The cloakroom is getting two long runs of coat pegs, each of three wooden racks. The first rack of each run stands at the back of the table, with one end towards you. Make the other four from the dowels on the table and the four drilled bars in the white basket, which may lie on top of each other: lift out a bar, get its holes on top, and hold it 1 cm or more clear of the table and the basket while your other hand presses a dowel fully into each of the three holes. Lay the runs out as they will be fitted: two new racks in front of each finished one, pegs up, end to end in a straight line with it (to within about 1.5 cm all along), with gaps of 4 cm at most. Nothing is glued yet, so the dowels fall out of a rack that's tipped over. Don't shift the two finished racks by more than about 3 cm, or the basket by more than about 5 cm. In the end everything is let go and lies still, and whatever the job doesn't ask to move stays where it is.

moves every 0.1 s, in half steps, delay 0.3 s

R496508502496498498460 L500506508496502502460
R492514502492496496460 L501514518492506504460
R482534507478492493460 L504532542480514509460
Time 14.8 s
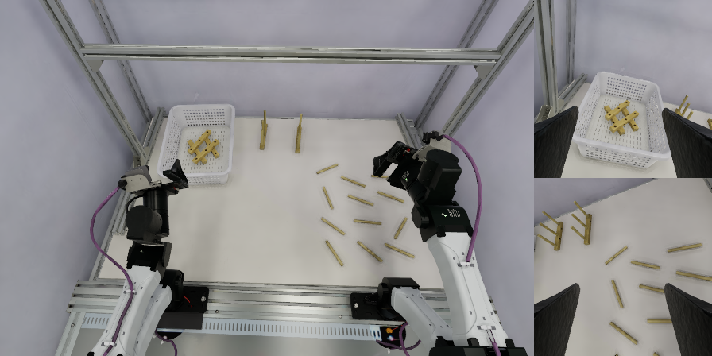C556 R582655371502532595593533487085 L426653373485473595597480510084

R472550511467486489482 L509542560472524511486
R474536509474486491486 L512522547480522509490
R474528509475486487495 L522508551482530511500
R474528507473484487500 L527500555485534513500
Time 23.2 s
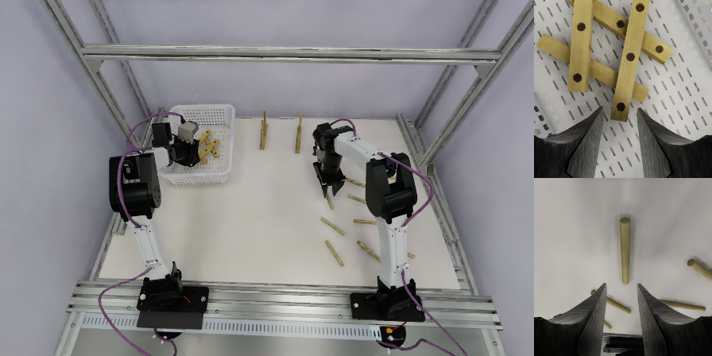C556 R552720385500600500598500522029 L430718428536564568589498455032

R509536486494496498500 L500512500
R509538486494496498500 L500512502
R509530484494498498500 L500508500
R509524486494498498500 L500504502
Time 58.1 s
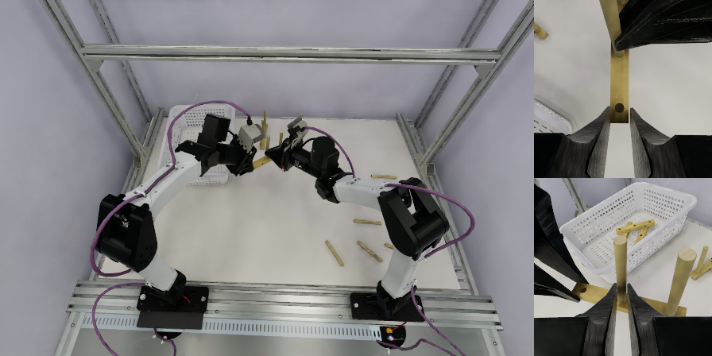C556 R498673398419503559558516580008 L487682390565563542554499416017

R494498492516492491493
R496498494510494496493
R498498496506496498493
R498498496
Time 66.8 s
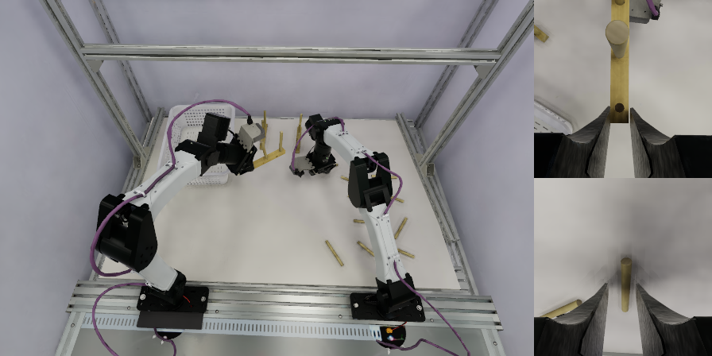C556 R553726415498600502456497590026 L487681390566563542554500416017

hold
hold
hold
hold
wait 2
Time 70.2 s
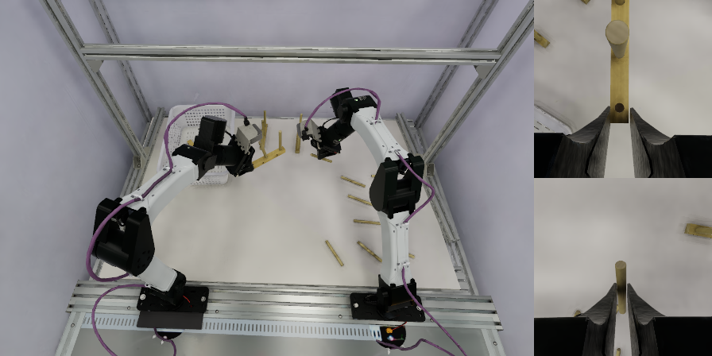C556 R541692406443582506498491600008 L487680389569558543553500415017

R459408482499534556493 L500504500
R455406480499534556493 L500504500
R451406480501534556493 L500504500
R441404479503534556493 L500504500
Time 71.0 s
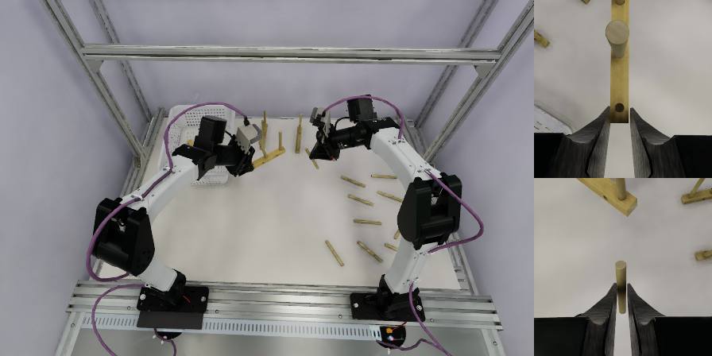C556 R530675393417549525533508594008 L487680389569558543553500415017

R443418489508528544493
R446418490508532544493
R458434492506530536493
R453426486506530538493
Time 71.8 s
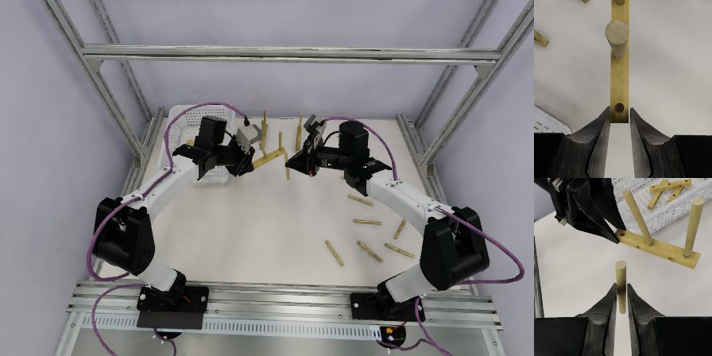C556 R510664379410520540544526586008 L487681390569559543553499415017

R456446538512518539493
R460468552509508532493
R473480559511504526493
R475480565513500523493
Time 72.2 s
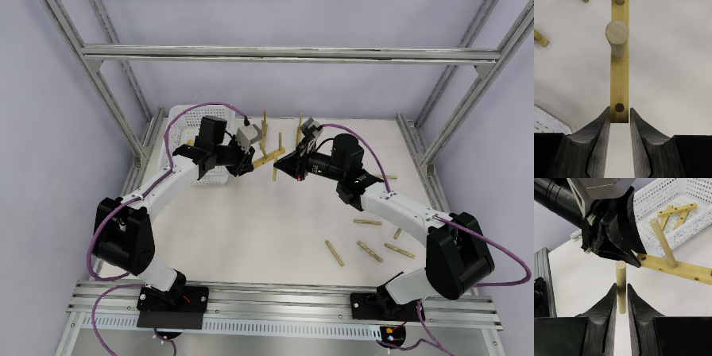C556 R503659376410507544543532584008 L487681390569559543553500415017

R479470557515498519493
R482452551517502519493
R486442545519506519493
R488446543519508517493
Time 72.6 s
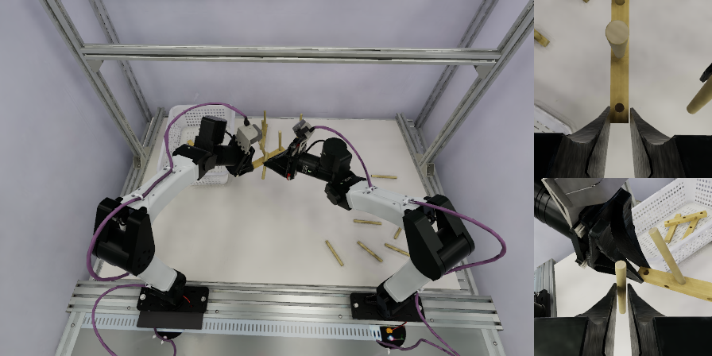C556 R497664381409501542540537584008 L487681390569559543553500415017

R488462543515508513493
R490470543513510511493
R494466538510510510493
R492466536510514510493
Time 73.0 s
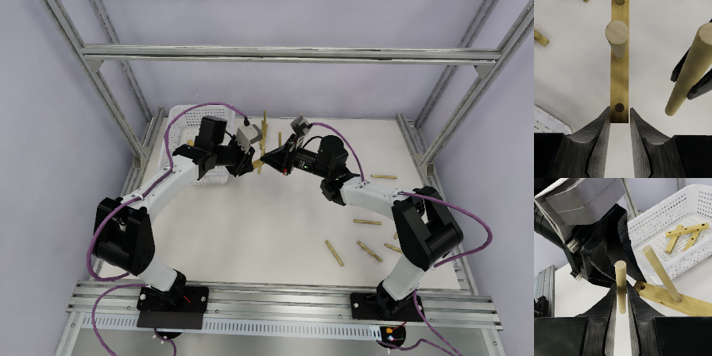C556 R494662384409496541537535586008 L487681390569559543553499415017

R490466535508518508493
R490468535508520508493
R491472532508518508493
R495472530508514506493
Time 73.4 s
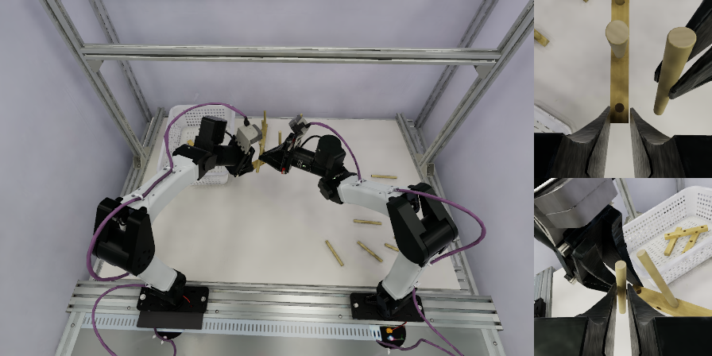C556 R493663386409495542537535586008 L487681390569559543553499415017

R499472532508514506493
R499472530508512506493
R499472530508512506493
R499476524506510506493
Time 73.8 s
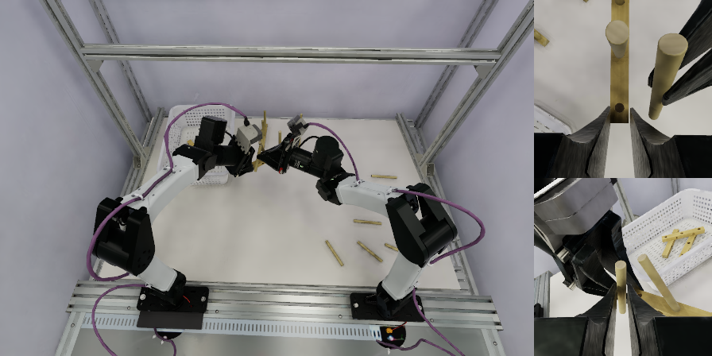C556 R492663386410494544539535585008 L487681390569559543553499415017

R499484516506506504493
R500490508504504504493
R500492502
R500494498
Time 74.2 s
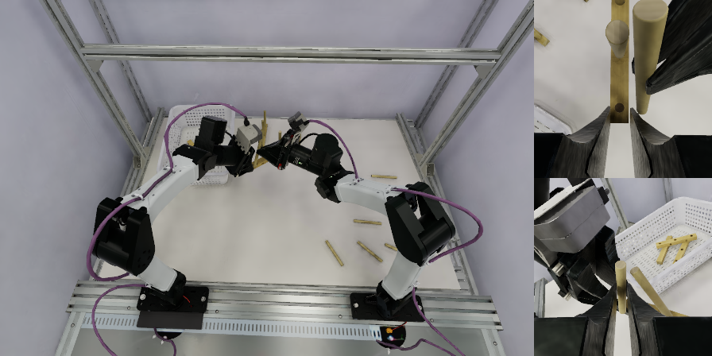C556 R492660389412492547542534584008 L487681390568559543554500416017

R498498496
R498502496
R500504496
R500504498
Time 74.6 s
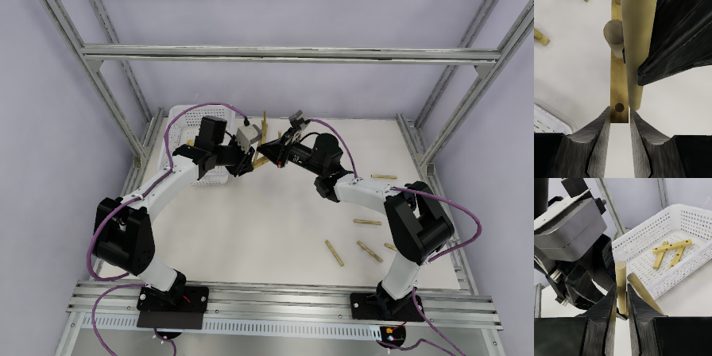C556 R492659390413490549544533584008 L487681390568559543554500416017

R500504498
R500504498
R500504498
R500504498
R500504498
R498506502496504498493
R494506504494510500493
R490508508492516500493
R488510511490522500493
R490518510490520498493
R492524508490516494493
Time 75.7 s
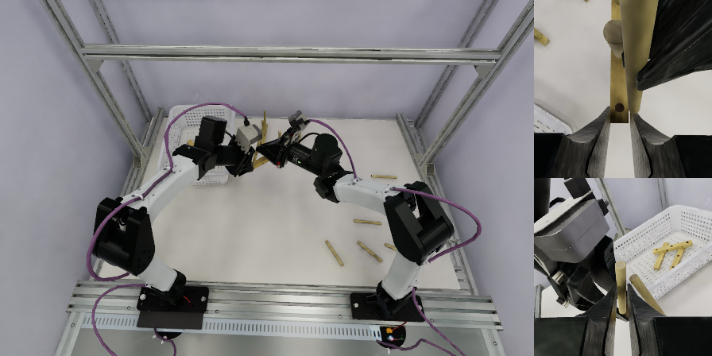C556 R491659390415490551545533583008 L487681390568559543554499416017

R496528506488514493493
R498534508488514491493
R502528508490512492493
R502526508492512492493
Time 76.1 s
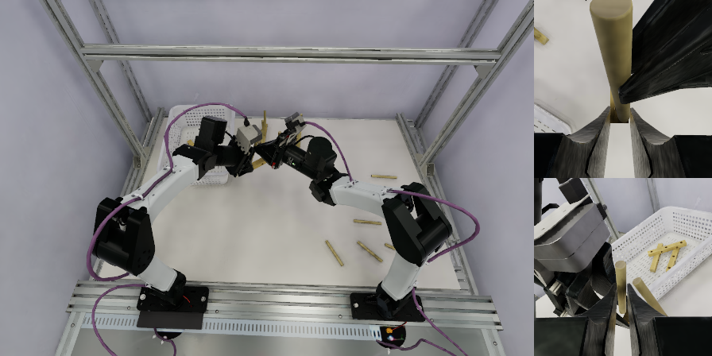C556 R489660391418491557551535579008 L487681389568559543554499416017

R502526508492512492493
R502526506494512490493
R502526506494512490493
R502522506496510492493
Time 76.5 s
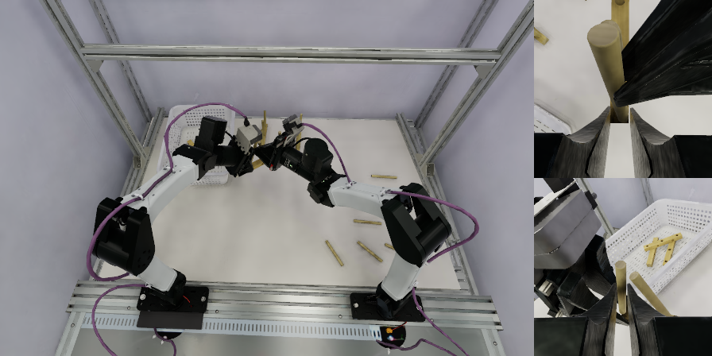C556 R489662391421495561555537575008 L487681389568559543554499416017

R504518506498508492493
R504514506498506494493
R504514504498504494493
R504512504500504494493
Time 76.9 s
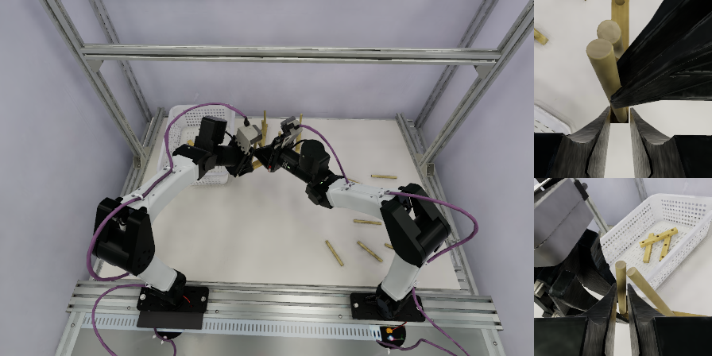C556 R489664391423498563558538572008 L487681389568559543553499415017

R504512502500502494493
R502510502
R502510502
R502510502
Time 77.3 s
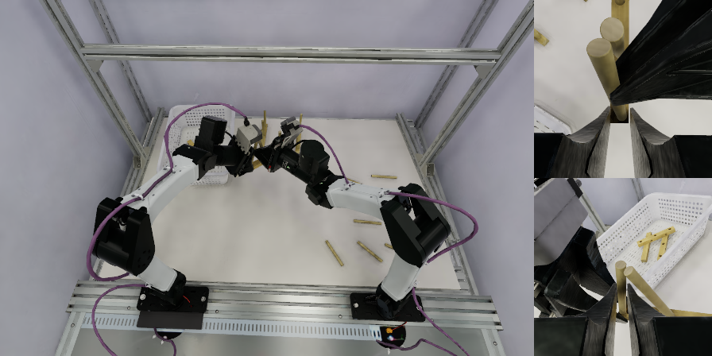C556 R489664392423498564559538571008 L487681389569559543553499415017

R502508502
R502508502
R502508502
R502508500
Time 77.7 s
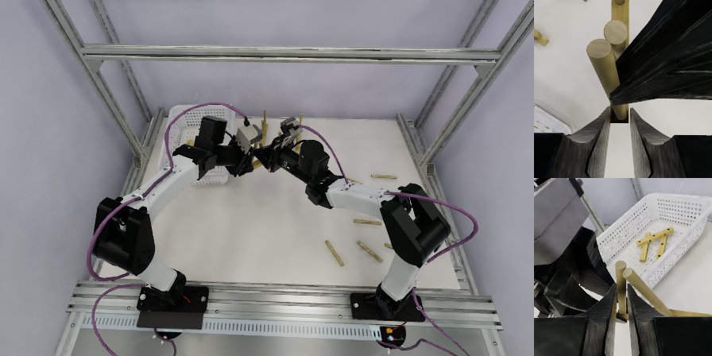C556 R489664392423498564560536572008 L487681389568559543553499415017

R500508500
R500506500
R500506500
R502508500
R502506500
R500506498
R500506498
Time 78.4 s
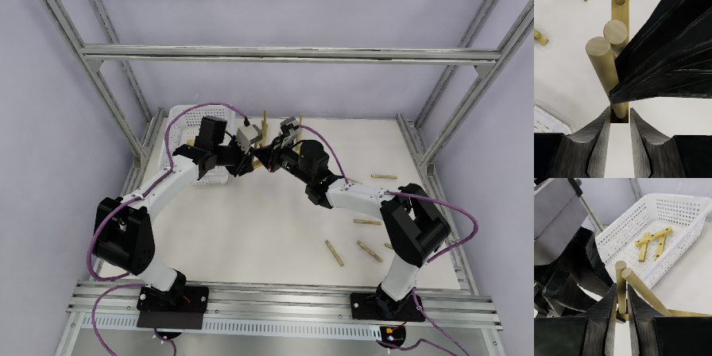C556 R489665392424499565560536571008 L487681389568559543553499415017

R500506498
R502506500
R502506500502500496493
R504506502508500492493
R504506504510502490493
R504506504511502487493
R504504504512502489493
R504500504514502491493
R500500500519496487493
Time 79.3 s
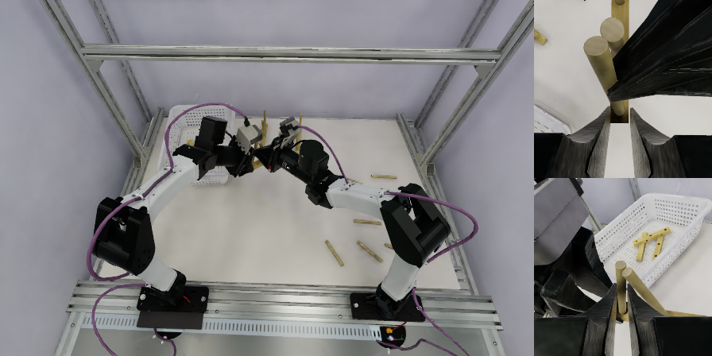C556 R489666392424500565561532572008 L487681389569559542553499415017

R498498496525492483493
R494498492529490481493
R491500488529488479493
R494500492525492483493
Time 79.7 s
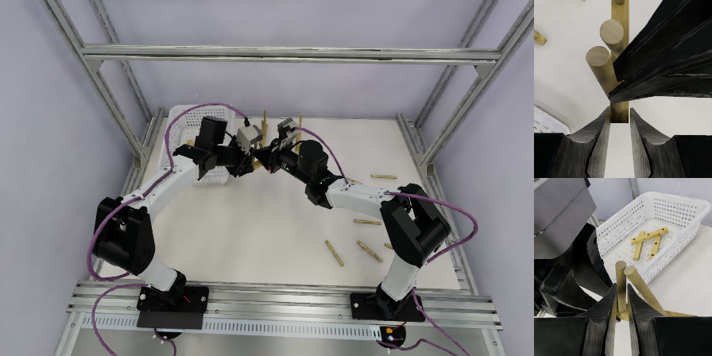C556 R489666392423500563561527575008 L487681389569559542553499415017

R494500490525490483493
R491500488525490483493
R491500488523490485493
R496500492516494489493
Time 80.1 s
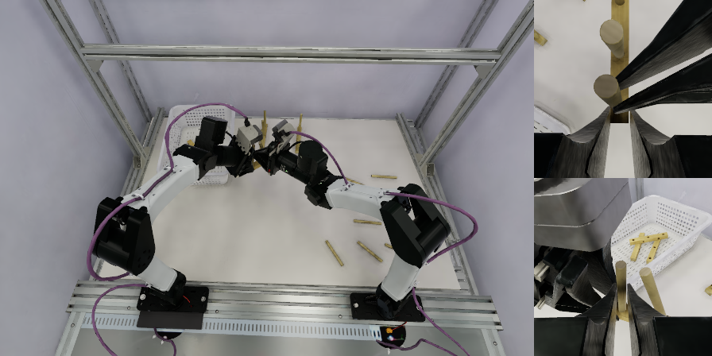C556 R488666390419499558558512581008 L487681389569559542553499415017

R498500496510496494493
R500500498506498498493
hold
hold
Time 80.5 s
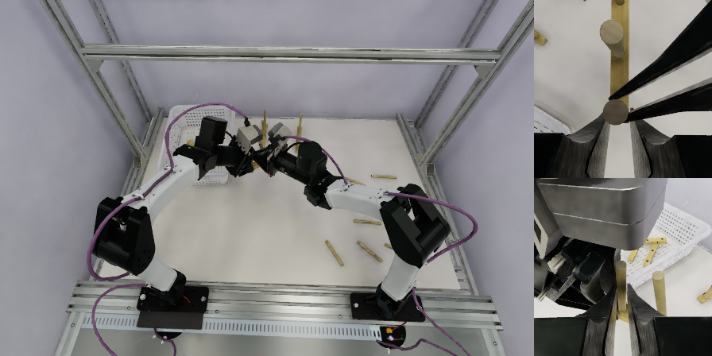C556 R487666389416499555555502584008 L487681389569559542553499415017

hold
R500500500500500500514
R500500500500500500508
R500500500500500500507
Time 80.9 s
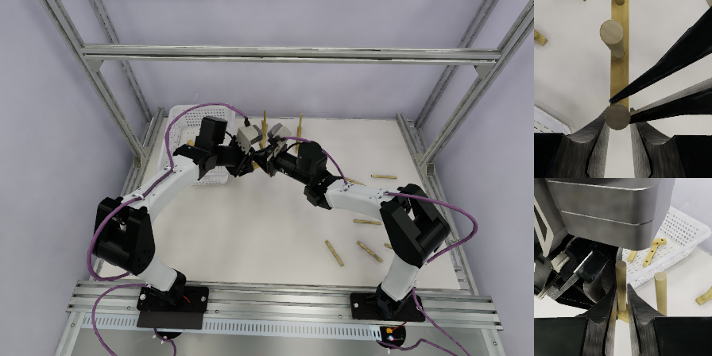C556 R487666389416499554554500584008 L487681389569559542553499415017

R496494496
R496488496502498506500
R496486496502498506500
R496486496502498506500
